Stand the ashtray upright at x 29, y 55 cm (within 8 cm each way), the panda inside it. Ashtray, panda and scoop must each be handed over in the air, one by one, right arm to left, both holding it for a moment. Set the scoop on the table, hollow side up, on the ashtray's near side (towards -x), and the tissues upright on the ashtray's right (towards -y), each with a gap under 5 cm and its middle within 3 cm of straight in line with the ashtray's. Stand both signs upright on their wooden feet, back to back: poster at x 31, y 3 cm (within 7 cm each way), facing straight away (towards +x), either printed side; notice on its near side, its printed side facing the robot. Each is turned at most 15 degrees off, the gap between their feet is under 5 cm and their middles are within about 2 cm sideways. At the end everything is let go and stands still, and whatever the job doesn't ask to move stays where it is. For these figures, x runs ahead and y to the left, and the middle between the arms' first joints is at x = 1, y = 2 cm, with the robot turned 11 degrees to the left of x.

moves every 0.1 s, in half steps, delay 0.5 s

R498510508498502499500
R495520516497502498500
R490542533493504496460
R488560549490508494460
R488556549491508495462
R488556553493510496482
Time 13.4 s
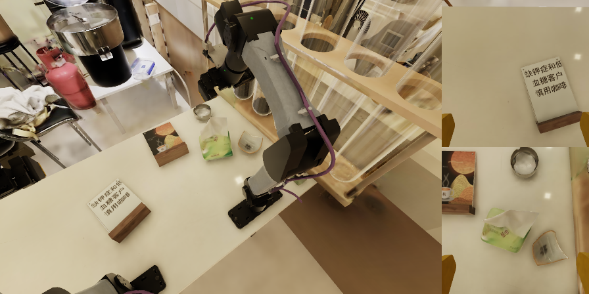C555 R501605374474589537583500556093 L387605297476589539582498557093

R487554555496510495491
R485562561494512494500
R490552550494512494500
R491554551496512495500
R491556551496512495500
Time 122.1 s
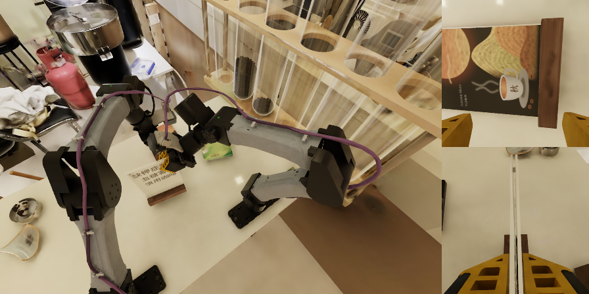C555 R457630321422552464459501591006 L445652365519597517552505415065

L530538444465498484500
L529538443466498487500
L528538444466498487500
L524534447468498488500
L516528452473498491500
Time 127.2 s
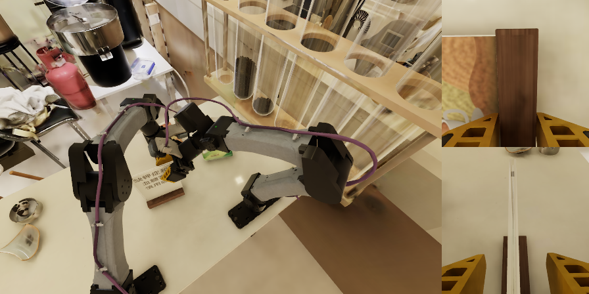C555 R455636321421550464458499591044 L454669360526596500551486415023

R503504499
hold
hold
hold
hold
hold
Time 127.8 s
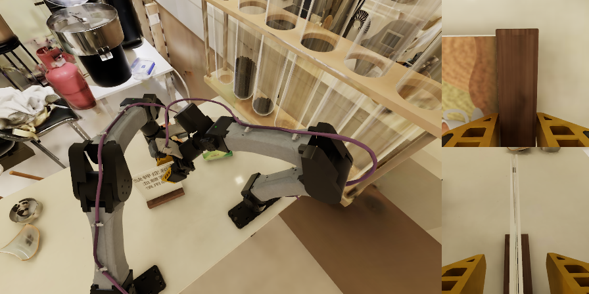C555 R456637321422551464458501591044 L454669360526596500551486415023

hold
R509494505 L501488498
R517488510 L501478498
R537474517 L498452496502500501490
R551458523 L493426492503502502490
R560448524505502507500 L483400481510504506490
R561448519507502508500 L474378473517508507490
R558460511506502506500 L468368472523510511490
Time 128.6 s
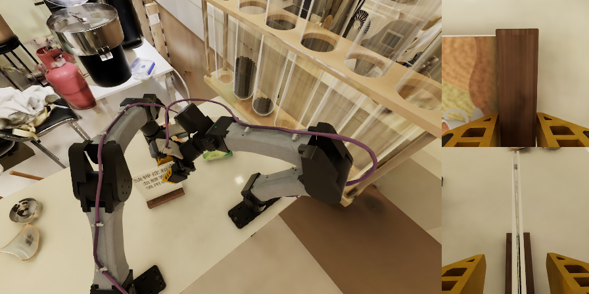C555 R457638321423552464459502591044 L454669360526596500551486415023

R555476513505506503540 L459360462530512513490
R553486517506512501540 L453368454532514516490
R553490519508516502527 L443380451531516518490
R540492511506510501507 L446400469529512517490
R537502512504512500500 L446404473534512517490
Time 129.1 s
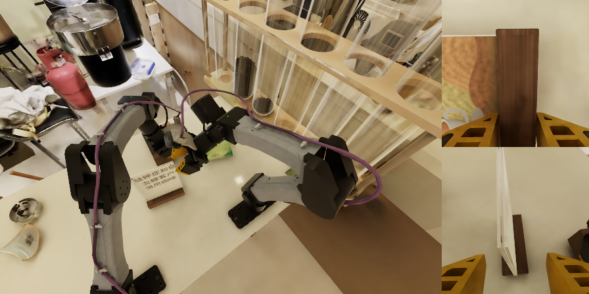C555 R468635328421553470466503594044 L453662357525597501551488415023

R538512518503516499500 L447404467537514517490
R544516528503524499500 L445396459541514517490
R535512520503518499500 L451398476539512516490
R535510520504518500500 L452396479544512516490
R536514526505520499500 L452402475544512516490
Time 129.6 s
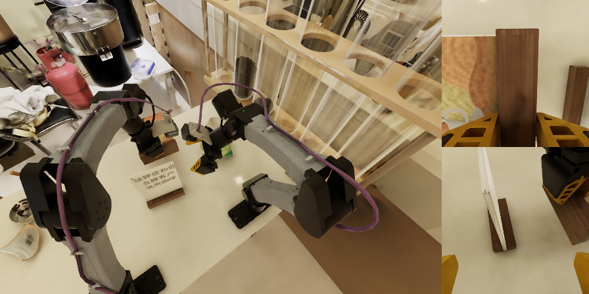C555 R476635334419555482478499597089 L448648348521597510546499411023

R544518532505526499500 L448404458545512519490
R533512524505518499500 L453408470541510517490
R535514523505520499500 L454404471546510517490
R538516527506522497500 L456406468547512518490
R547522534506528497500 L454408455546512520490
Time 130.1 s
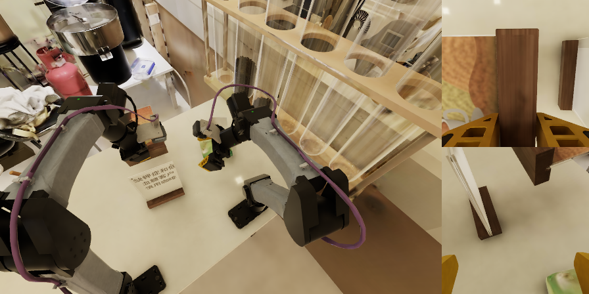C555 R485638342418557498496498600089 L441637338517596522541514410023

R536516526506520497500 L464412467543510518490
R538520527508520498500 L466410467546512517490
R541524529509522496500 L469418459546512517490
R549530535511526497500 L467418446547512518490
R537520531512518495500 L476418461544512516490
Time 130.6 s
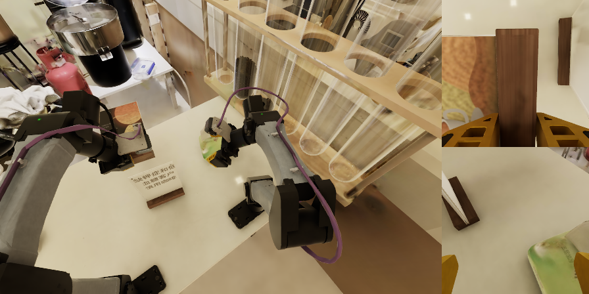C555 R492642348419558512512497599089 L435628328513593534537528411023

R536526533510520494500 L482418459545516519490
R537536535508522493500 L484424452544516521490
R543546537506526494500 L483432442543514522490
R534532533506522494500 L490432457537514519490
R527530534503518495500 L497438468534516517490
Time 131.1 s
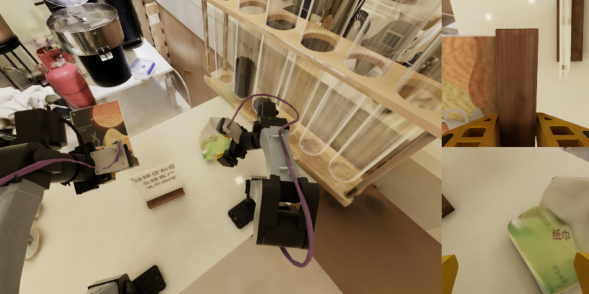C555 R501648353423559526530497595089 L428620316508587548533544416023

R520530533500518496500 L501450478526516515490
R520534530495518497500 L499456478524512514490
R518530529495518497500 L503454479524512514490
R516522528498516496500 L504454481524510514490
R512512523501512498500 L504458489522510513490
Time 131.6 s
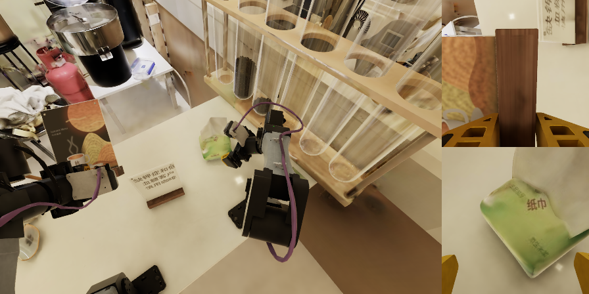C555 R507655357429560537542493590089 L424612305503578563526560424023

R510510519499510497500 L503460495521508512490
R505510519499510497500 L504462498519508511490
R504514516497508498500 L503460499519508511490
R503516515496508500500 L503460499519506511490
R501514514497508498500 L501460498519506511490
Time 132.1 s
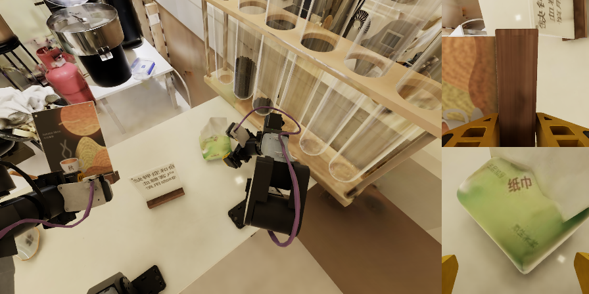C555 R509662360432562539548498588090 L424611301503575566522564426023

R500508512498506499500 L503460499519506511490
R500502512 L503460499517506510490
R502498513 L502464501516504509490
R503498511 L500470504512502507490
R502498508 L496474507510502506490
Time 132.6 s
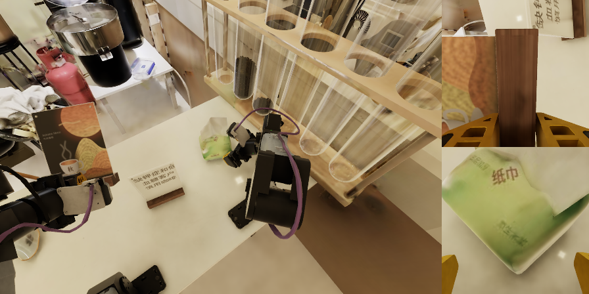C555 R509665362434564540552501585090 L424611300503575566521565426023

R502498508 L496476507509500505490
R501498505 L496480507507500504490
R501498505 L496486507505500503490
L497494505
L498498503
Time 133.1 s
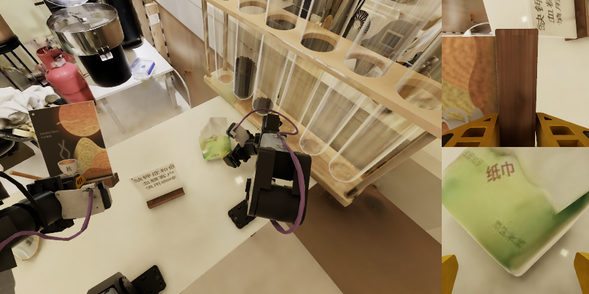C555 R509666362435564540553501585090 L425609299503572570517568429023

hold
hold
hold
R496500502
R491502504501502498500
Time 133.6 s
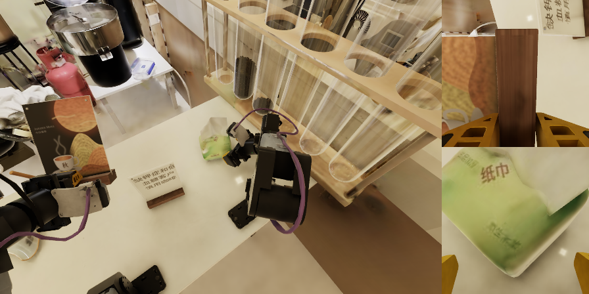C555 R510666363435564541554501584090 L424606300502570572516571431023

R482506508501506498500
R475512511500510500500
R468516516502514501500
R465514524504518500500
R461510531504514500500
R461504535504508500500
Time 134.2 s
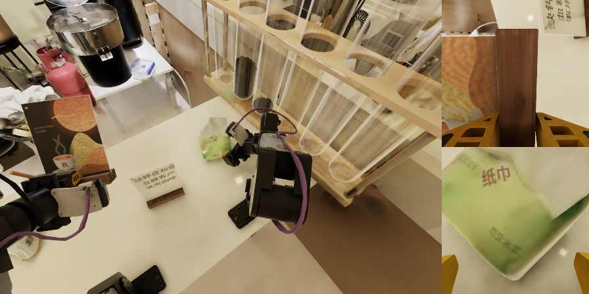C555 R508666363435565540553501585090 L424606300502569572516571431023

R456500537506498501500
R448496534506488501500
R432486534511480502500
R417472540514474504500
R436470539516482505500
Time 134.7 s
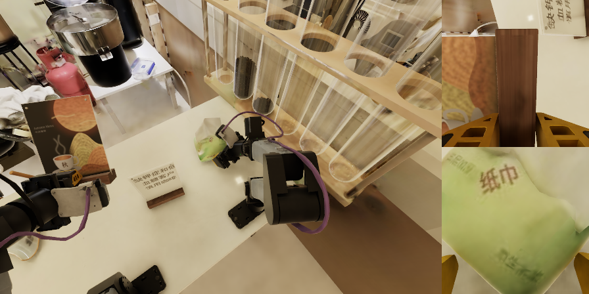C555 R499670364436566540554501584090 L424606300502569572516571431023

R435474532514484504500
R428476525513484505500
R425478521511482504500
R422480519510482506500
R420480518511484504500
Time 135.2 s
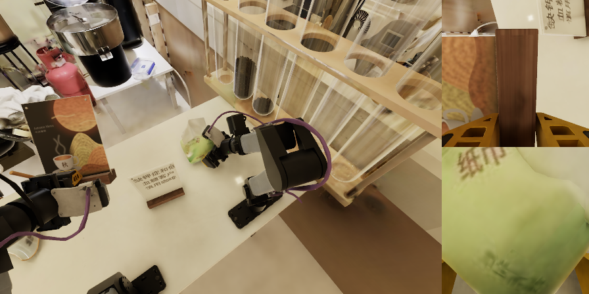C555 R485673365431568527540504592090 L424606300502569572516571431023

R424480516510484506500
R419480513509484505500
R416480509509486505500
R420480507509486505500
R418482501508486507500
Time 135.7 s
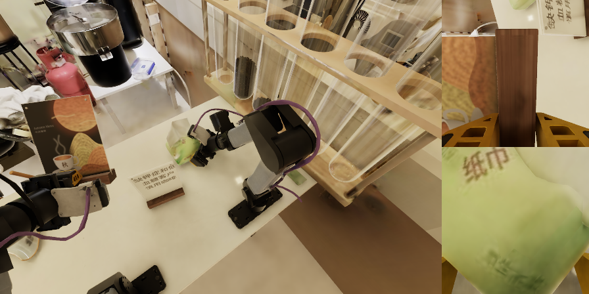C555 R472673365428567518527503596090 L424606300502569572516571431023

R418484501508486507500
R422484503508488507500
R419484497506488506500
R415484495506488506500
R420484495506488506500
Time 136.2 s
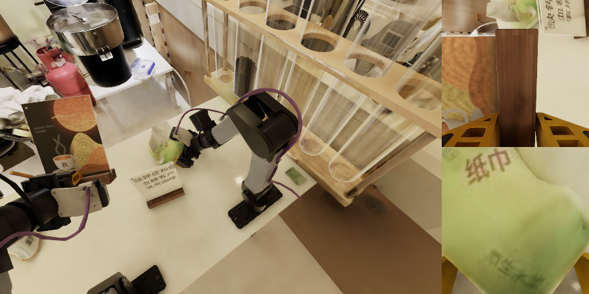C555 R457672362426567508513503599090 L424606300502569572516571431023

R420486490506488506500
R419488488506488506500
R425490486504490505500
R422490483504490505500
R420490479504490505500
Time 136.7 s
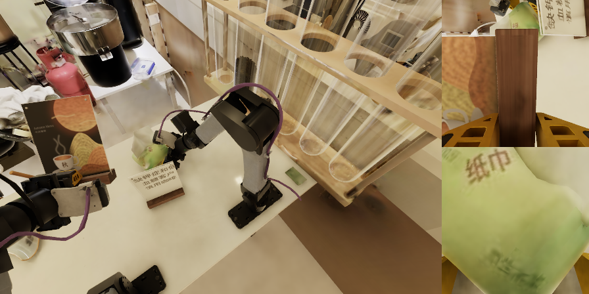C555 R442672357425566499501503600090 L424606300502569572516571431023

R425490482504492505500
R425492477502492504500
R424494476502492504500
R429496479502492501500
R428496472502492501500
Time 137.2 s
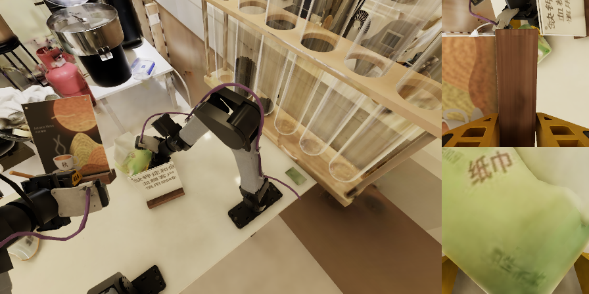C555 R427672351424565492491502600090 L424606300502569572516571431023

R429498470500494500500
R435500472500496500500
R433502468500496500500
R431504467500496500500
R434504473
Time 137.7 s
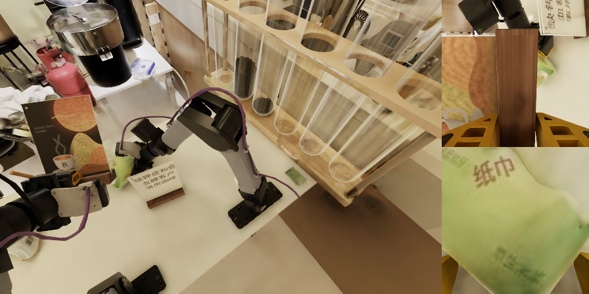C555 R414671345424563486483501599090 L424606300502569572516571431023

R439504474501498498500
R448504479
R453502485501500498500
R461504487
R469506494
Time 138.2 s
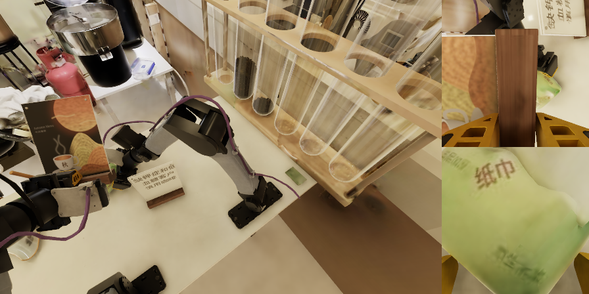C555 R399671335424562481476501597090 L424606300502569572516571431023

R474506497
R476506498501502498500
R476504498
R476504498
R477504496
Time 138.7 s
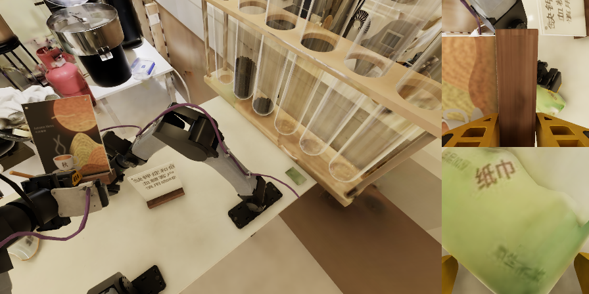C555 R392671330424562479474501596090 L424606300502569572516571431023

R480504498
R483504502
R485504503500502500500
R488504505
R488504505
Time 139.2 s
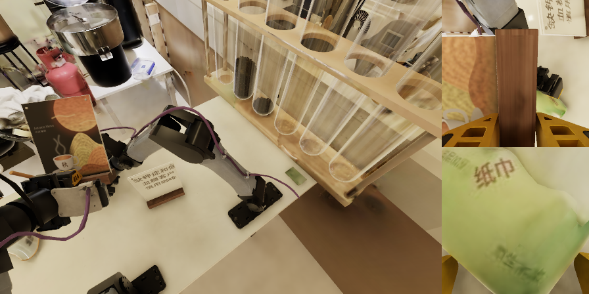C555 R388671328425562478473501596090 L424606300502569572516571431023

R490504506
R490504506
R490502506
R490502506
R491502504
